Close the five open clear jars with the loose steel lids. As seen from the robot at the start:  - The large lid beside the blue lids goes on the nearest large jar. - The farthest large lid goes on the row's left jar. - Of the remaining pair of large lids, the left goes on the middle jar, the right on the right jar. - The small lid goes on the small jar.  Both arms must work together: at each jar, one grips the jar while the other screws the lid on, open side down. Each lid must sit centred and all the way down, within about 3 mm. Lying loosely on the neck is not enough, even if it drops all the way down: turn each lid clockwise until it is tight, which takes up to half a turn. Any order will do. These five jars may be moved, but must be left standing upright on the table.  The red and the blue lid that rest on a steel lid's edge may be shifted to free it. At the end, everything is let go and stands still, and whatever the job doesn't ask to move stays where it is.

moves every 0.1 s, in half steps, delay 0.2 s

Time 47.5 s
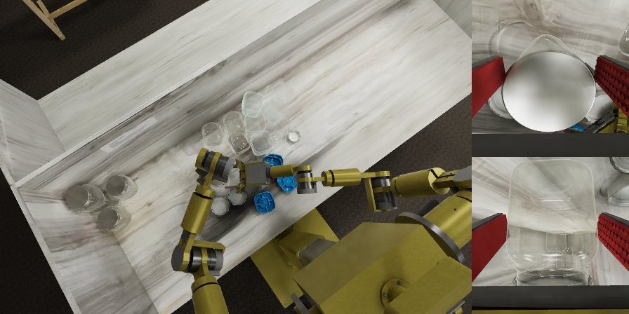C578 R489803293414550497503499400080e641765288 L480790298502600504572495569079e465717221

L506500504500538500490e512498508
L506500504500538502490e514500508
L508500504500538500490
L508500502500538500490
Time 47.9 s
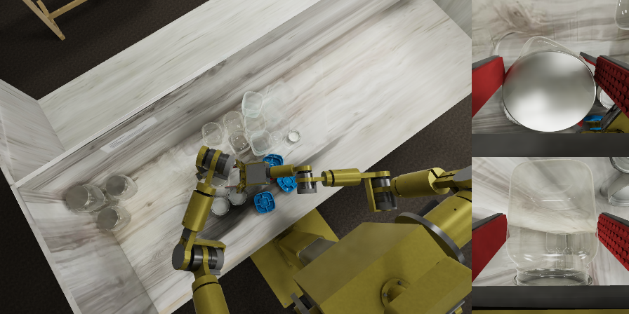C578 R489803293414550497503499400080e641765288 L481790299503600504591496541079e466715222

L508500502500536500490
L508500502500536500490
L508500500500536500490
L506500500500534502490e514504506
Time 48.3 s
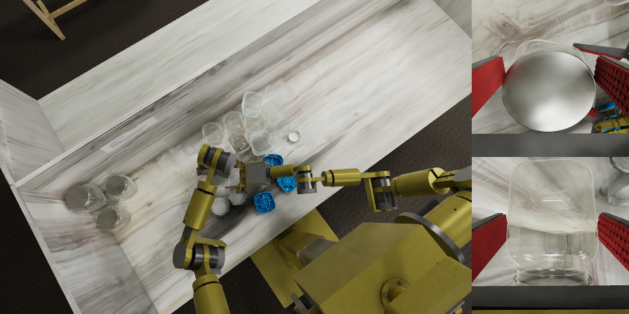C578 R489803293414550497503499400080e641765288 L483790299504600503599495514079e467714223

L506502500500534502490e516506506
L510504500500536500490
L508502500498536500490
L508502498498534500490
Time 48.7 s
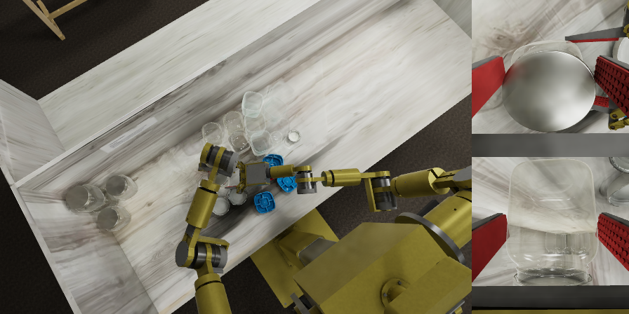C578 R489803293414550497503499400080e641765288 L484790299504600502599496487079e469714224

L508502498500534500490
L506504498500534500490
L506504496500534500490e510510500
L508504496500536500490e510514500
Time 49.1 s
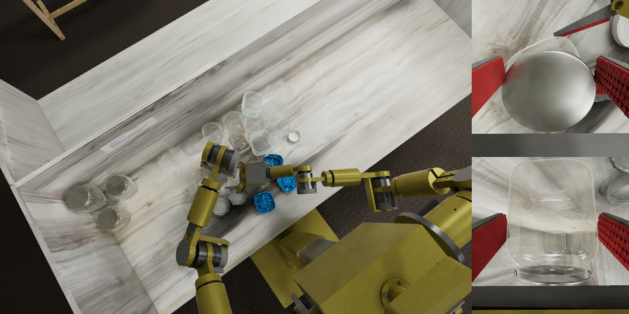C578 R489803293414550497503500400080e641765288 L486791298504600500592496462079e470713225

L510504496500536498490
L506502496500534500490
L506500496500534500490
L506500496500536500490
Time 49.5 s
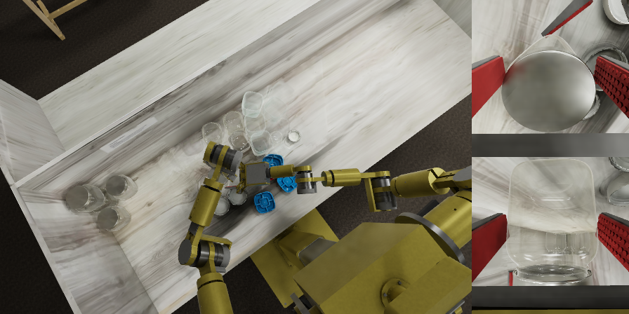C578 R489803293414550497503499400080e641765288 L487791298504600499579496439079e471714225

L504500494500536500490
L504500494500534500490e506512498
L502502496500518500490e510514498
L504502496500516500490
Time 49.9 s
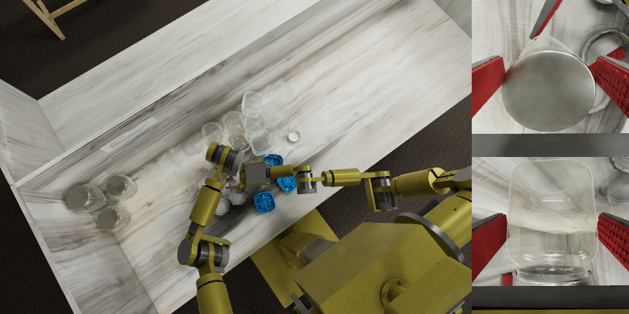C578 R489803293414550497503499400080e641765288 L489791297503600498559496419079e471714225

L504500496500524500490
L502500496500522500490
L500500496500520500490
L502502496500522500490
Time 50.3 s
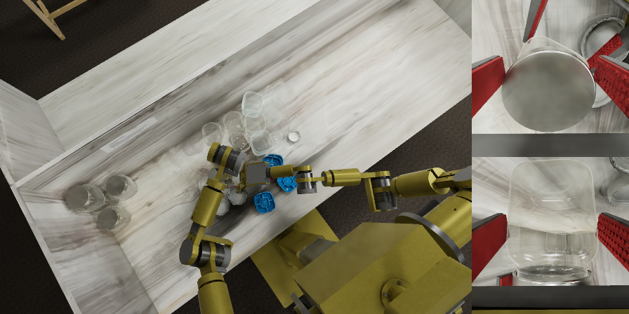C578 R489803293414550497503499400080e641765288 L489791296503600498549496413079e471715225

L502502496500522500490e506510498
L500500496500516500490e508512498
L502502496500514500490
L502500496500520500490
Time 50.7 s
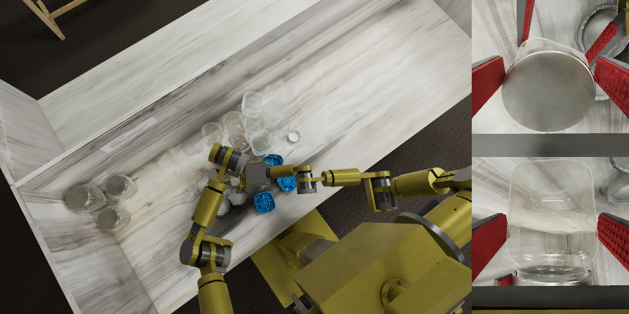C578 R489803293414550497503499400080e641765288 L489791295503600497535497406079e471715225

L502502496500522500490
L500502496500514500490
L500500496500514500490
L500500496500520500490
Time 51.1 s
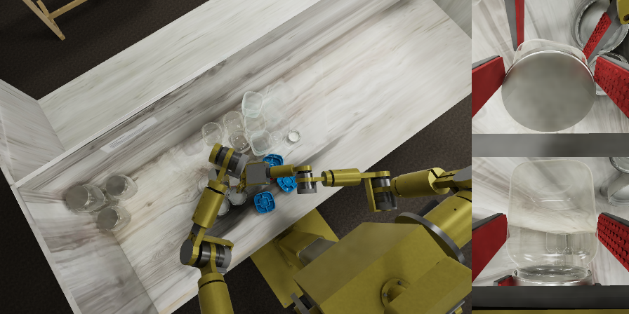C578 R489803293414550497503499400080e641765288 L490791294503600497522497402079e471716225

L500502496500522500490
L500502496500516500490e506510498
L500500498500506500490e508510500
hold
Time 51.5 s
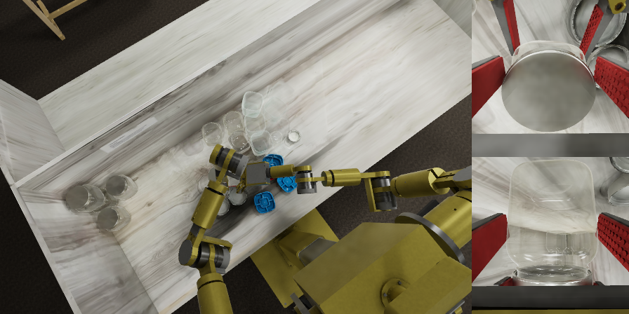C578 R489803293414550497503499400080e641765288 L490791294502600497508497400079e471716225

hold
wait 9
L500500498500508500490
L500500496500516500490
L500500496500518500490
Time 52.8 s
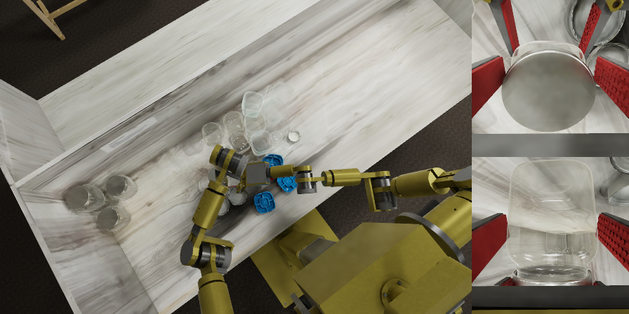C578 R489803293414550497503499400080e641765288 L490791293502600497506497400079e471717224

L498500496500518500490
L498500494500526500490
L498502492500534500490
L498502492500536500490e502512496
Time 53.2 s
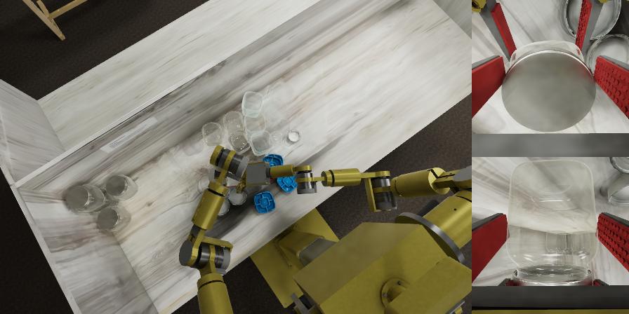C578 R489803293414550497503499400080e641765288 L490791292502600497490497401079e471718224

L498500492500536500490e504514496
L500502492500536500490
L496500492500536500490
L500500500500500500490
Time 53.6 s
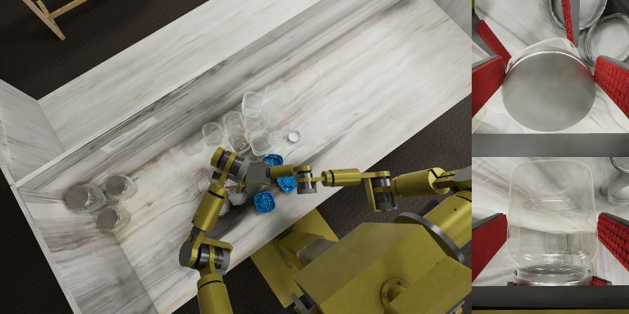C578 R489803293414550497503499400079e641765288 L489791291501600497465497406079e470719223

L500500500500500500491
L500500498500512500492
L498498498500506500492
L500496498
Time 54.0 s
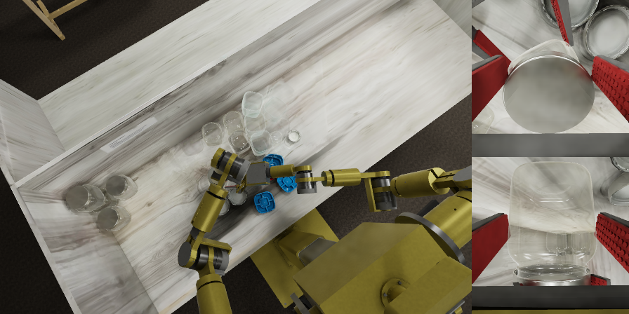C578 R489803294414550497503499400078e641765288 L489791290500600497458497409076e470719223

hold
hold
hold
R500500500500500500514
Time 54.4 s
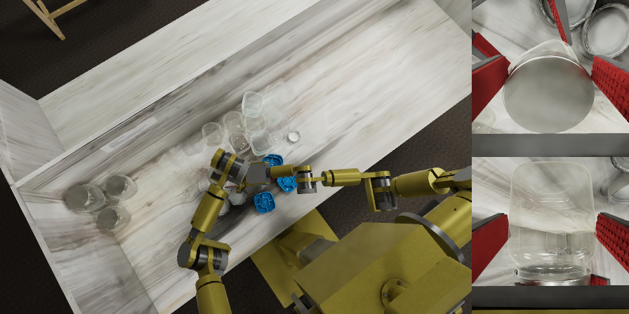C578 R489803294414550497503499400078e641765288 L489791290501600497457497410075e469719223

R500500500500500500506
R500500500500500500505
hold
hold
hold
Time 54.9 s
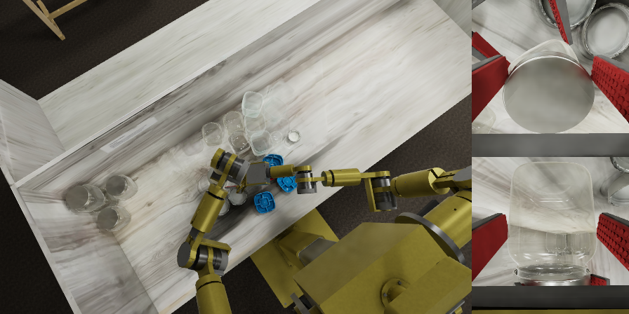C578 R489803293414550497503500400080e642765288 L489791290501600497457497410075e469719223

R506496500
R514494500
R526486502 L500494500
R536478502 L500486500
R538466502 L500476500e508500504
R538458500 L500468500e508496506
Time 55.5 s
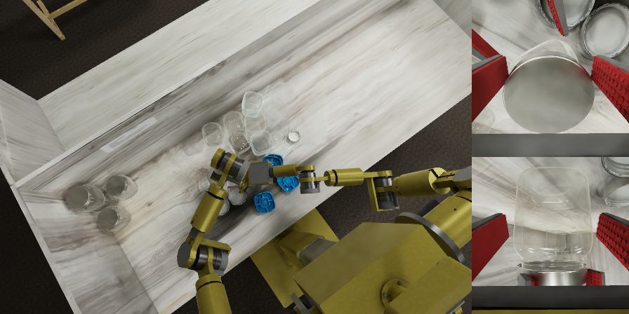C578 R494801294414551497503500400080e645766289 L489790289500600496457496410075e469718223

R526464500 L504474502
R518476500 L500480502
R508490502e504504486 L500490502
Re500504486
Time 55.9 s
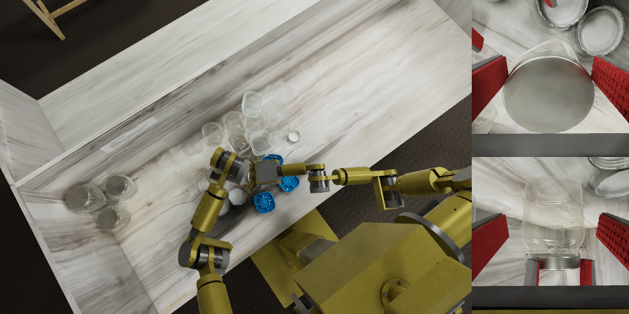C578 R500794294414551497503500400080e649767289 L489785289500600496457496410075e470718223

hold
hold
hold
R500500498500500500460 L484500494500486500490
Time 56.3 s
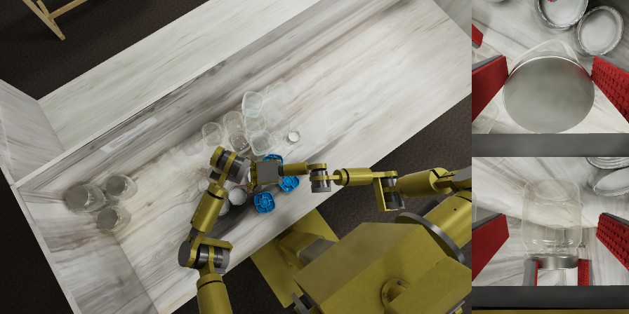C578 R500793293414551497504500400080e649767288 L489785290500600496457496410075e470717223

R498502494500498498460 L468500490500472500490
R496502490500498496460 L438502480500448500490
R494502488500498496473 L414502472500426500490
R492502484500498496492 L398502468500418500490
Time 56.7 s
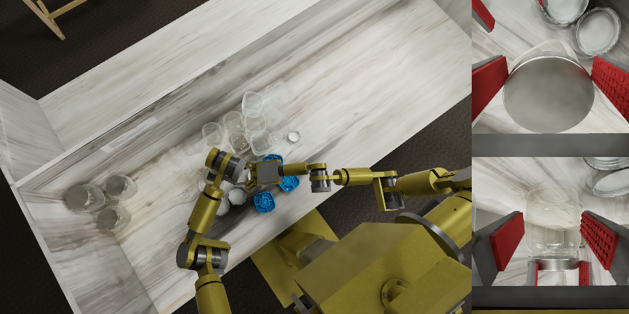C578 R500793293414551496504500400046e649767288 L484784288501600496472497404075e467718222

R492502484502498496500 L394502468500414500490
R492502484502496496500 L392504468500412500490
R492502484500496496500 L394502466500412500490
R492502486500498494500e480496490 L394502466500412500490
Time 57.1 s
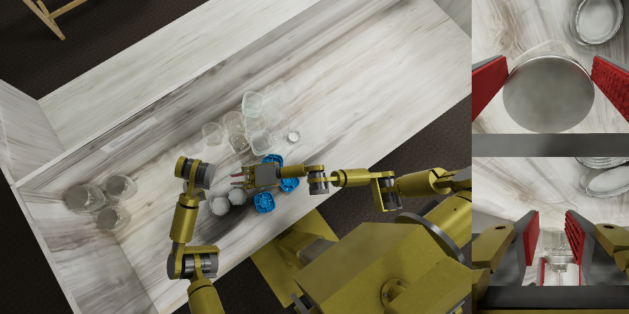C578 R498794290416554495506500400026e645766288 L460784281503600498542497409075e458722213

R490502484500498494500e478496488 L392502466500412500490
R490500482500496496500 L392502466500412500490
R492502484502496496500 L394502468500412500490
R492502486502498496500 L410508472500426500490
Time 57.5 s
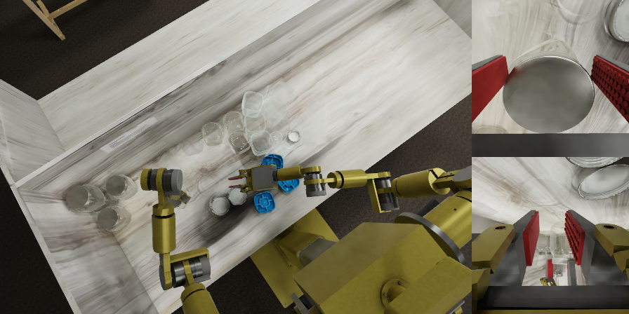C578 R497794286419558493508500400026e641765287 L438785274504600500589497455075e453723207

R492502484500498494500 L424514476500438500490
R492502484500496494500 L458524486500466500490
R490500484 L488532496500492500490
R492502486500498496500 L500522500
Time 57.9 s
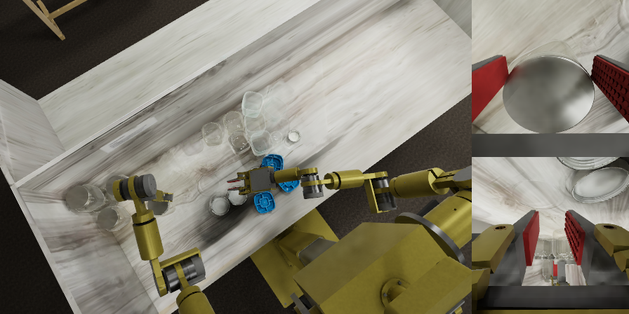C578 R495795283421561492510500401026e638763287 L422788269504600502600496499075e450723204

R492504484500498494500 L502512498
R490502484502496494500 L500504500500500500514
R492502484502496496500 L500502500500500500509
R492502486500498496500 L500496506500500500508
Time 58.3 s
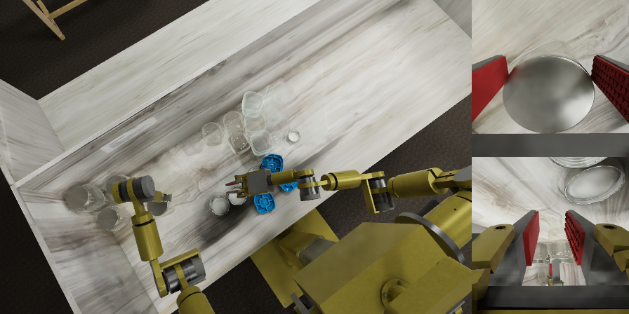C578 R494796280423563491512500401026e634762287 L422791270504600502600496499076e450724203

R492504484500498494500 L500492512
R492502486 L500468512
R494504488500498498500 L500446508
R496506492e492492510 L512462520504500500500
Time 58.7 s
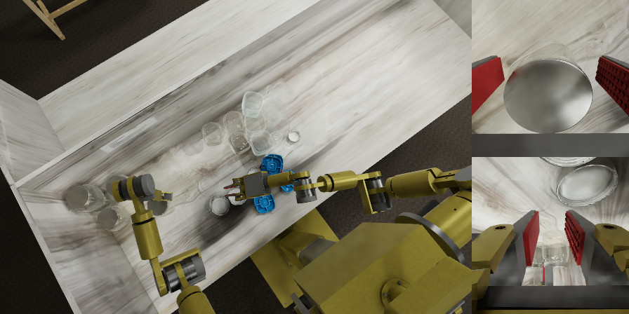C578 R492796277426566489514500401026e630760287 L422789271504600501600496499082e450723204

R496506494500498496500e492492510 L526484534510498502500
R498506496 L552488560518496502500
R498506494 L572486582522494502500
R498510496 L584484594526494502500
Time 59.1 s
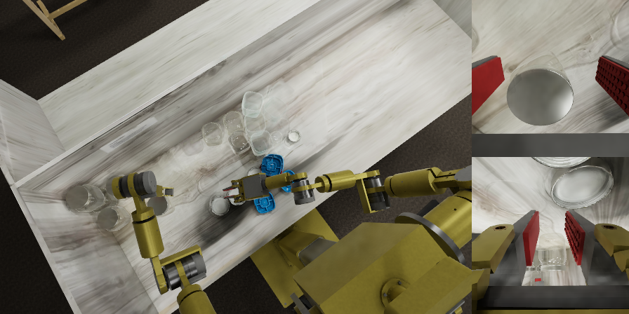C578 R491798275427568488515499401026e629759287 L428782279503600509600497501082e453723207

R500510498 L590482598528494504500
R500508500 L590484598528494504500
R500510500 L592482600528494502500e542528514
R500510500 L592482600528494502500e538522512
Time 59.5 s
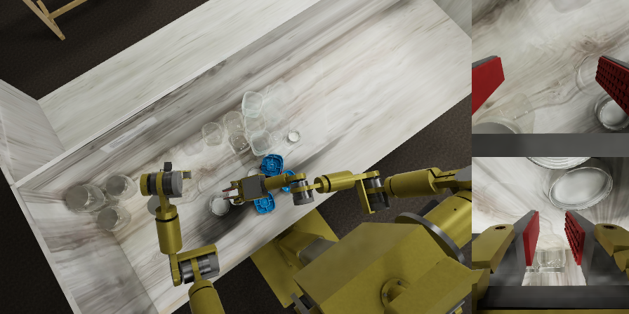C578 R491799274427568488515499401026e628759287 L446778299499596529600499506082e462730210

R500510500 L590482598528494504500
R500506500 L590484598528494504500
R500504500 L592484598526494504500
L564496578518496502500e514496514
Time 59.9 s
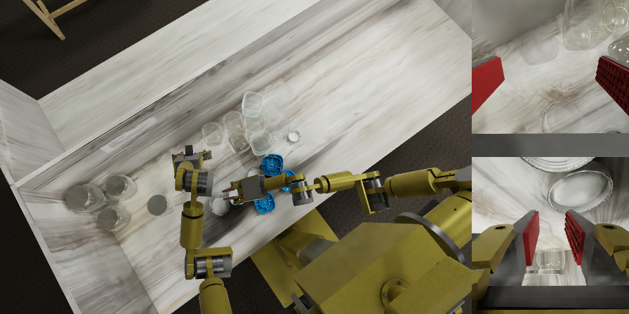C578 R491801274427568488515499401026e628759287 L464774321494587549599500512082e471735213

L536510560510500502500e490484510
L506518536
L498516524
L498508512e486488502
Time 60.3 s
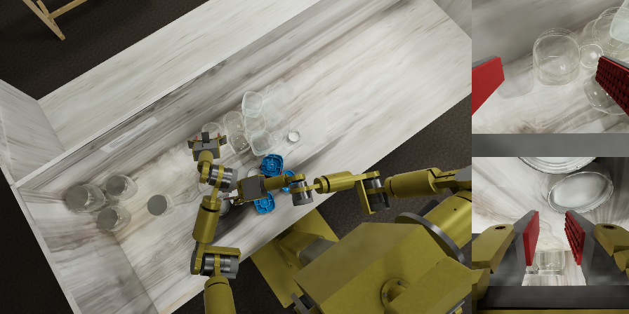C578 R491801274427568488515499401026e629759287 L474775334493582556599500514082e474734216

Le484492498
hold
hold
hold
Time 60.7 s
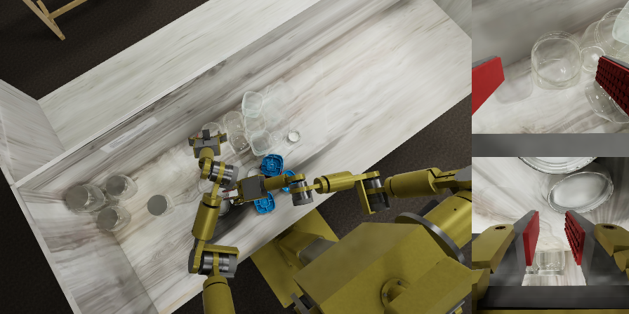C578 R491801274427568488515499401026e629759287 L473776336492582556599500514082e474732217

R494506500 L494506506498498498460
R486510498 L486512514496498498460
R472520500 L472522526492500498460
R458528500500498498500 L460528536488498498474e488422540
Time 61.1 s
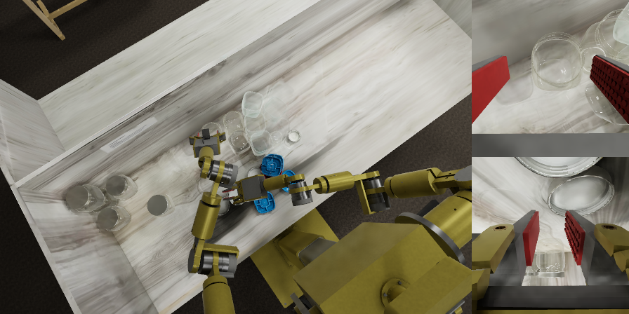C578 R490803274428568488515499401026e627758286 L472777337492583555599500514054e473729219

R466530500 L470528528490498500493e488432532
R478528500 L478526518
R492530500 L492528508
R498528500 L496530500
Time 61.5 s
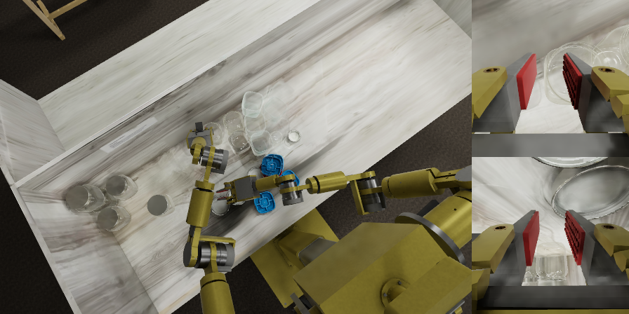C578 R483809274428569488516499401026e623755286 L466783344493586550599500515026e472720223

R500520500 L500524500e490492500
R500514500 L500516500e486488500
R500506500500500500475 L494508496498500500474
R500502500500500500475 L498502498498498500474
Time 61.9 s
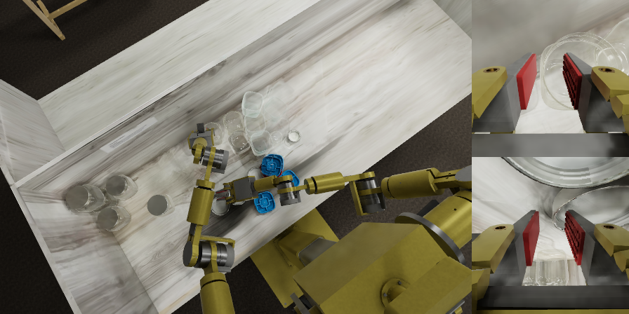C578 R483813274428569488516499401026e622755285 L467789344493586550599500514026e472719224

R500500500500500500483 L500500500500498500484
hold
hold
hold
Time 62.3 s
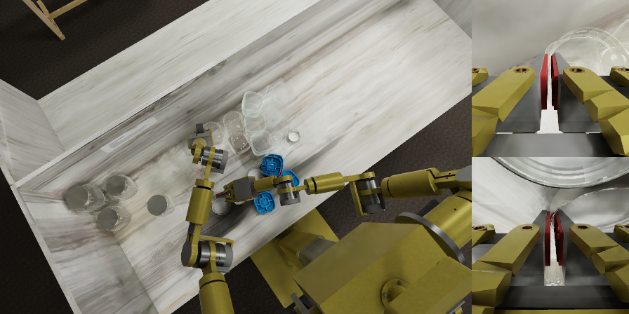C578 R483814274428569488516499401004e622755285 L466789344493587549599499515003e471718224

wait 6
R500484500 L498488500
R500472500 L498476502
R510450508494502504497 L504466482500504500498
R520432516488506504497 L508454464500506502498
R552434540466514510497 L512472426500508502498e442542444
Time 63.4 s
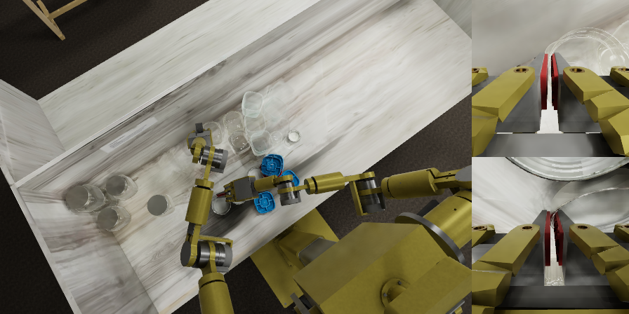C578 R483808275428568487516498401004e625757287 L466784342493587550599500514003e469720221

R578440558448518516497 L522494394500510500498e438566420
R596450574444522514497 L519508378500512500498
R596446574442522516497 L523506380500512500498
R598448576440522516497e622526523 L523506380500510500498
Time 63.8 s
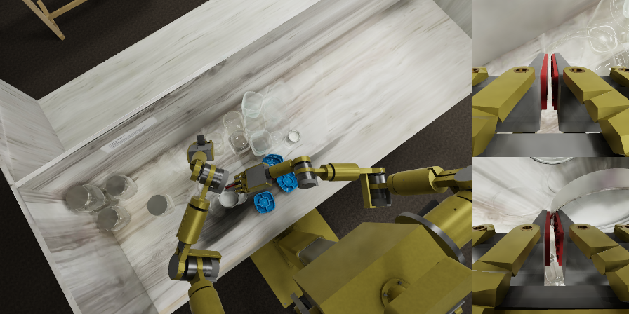C578 R495796283421557477507471404004e638762291 L470780326496587550600500509003e460727211

R600450576440524514497e616518512 L523504380500510500498e480558416
R598448576442524516497 L518516406500510500498e496552430
R596448574442522516497 L514530436500506498498
R594448576440522516497 L506536468
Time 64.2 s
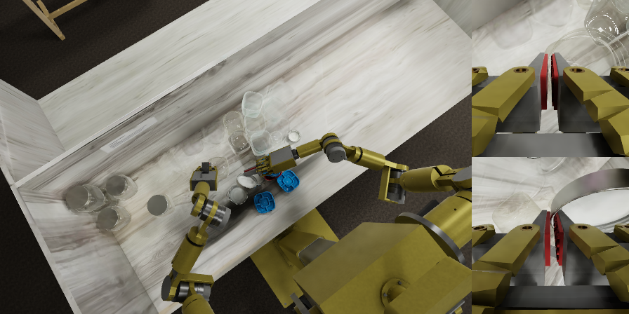C578 R515783297411534470499432426004e662767294 L475781301500587550600500500003e453739194

R590444578438524516497e566508452 L502534490
R540442570432526518497e514512440 L500522498
R492438562430528520497 L500512500
R442446544436524518497 L500506500500500502525e514512502
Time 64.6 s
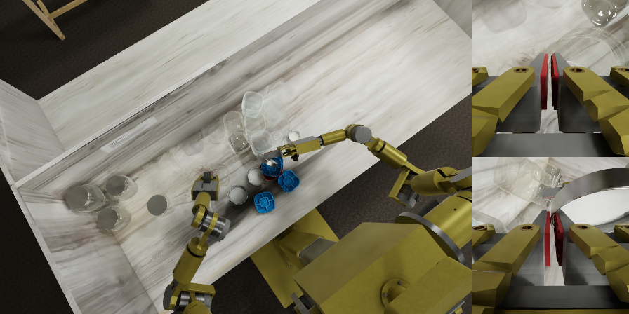C578 R532770313403509477500406465004e677769289 L476787296501586550600499499003e454745187

R406454530444520516497 L500502500500500502525e514512502
R420464514460514512497 L504500500500502500522
R448474508476508508497 L500500500500502500506
R476488504488504504497 L500486500
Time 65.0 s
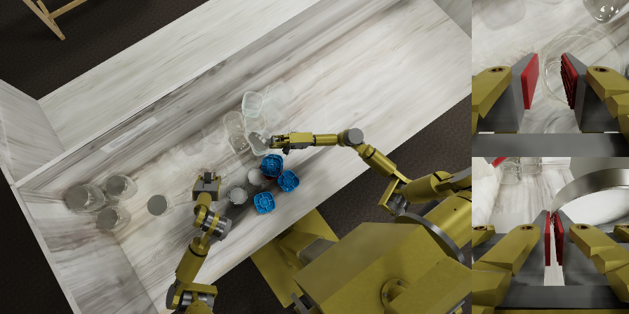C578 R520759322401490494510401508004e667771279 L476789295500587550600500499024e455746187

R492494500 L500474500
Re518500522 L508450508506506496540
Re520500528 L518430514514510494540
R500504498 L542416528530524490540e494510472
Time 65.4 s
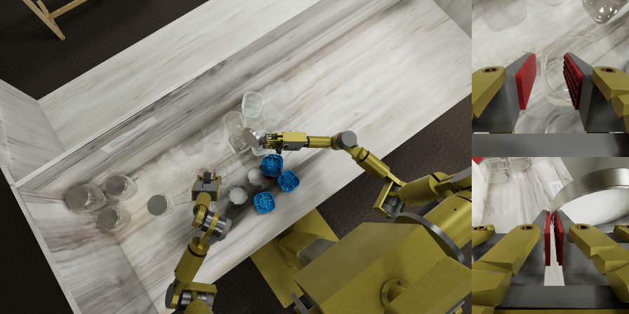C578 R515757323401487498513402516004e662771277 L476785295501587550600500497032e455745187

L564412538544536484527
L566412536546538480515
L564412536546538482507
Re514498518 L564410538548536482500
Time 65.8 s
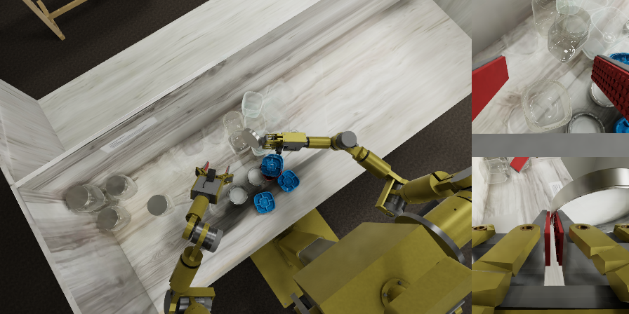C578 R515757323401487498513402516004e664771279 L487766302522570568597494476079e453747182

Re514498520 L564412536546536480500
L560418536542536482500
L556420536542534482500
L546446536528522488500
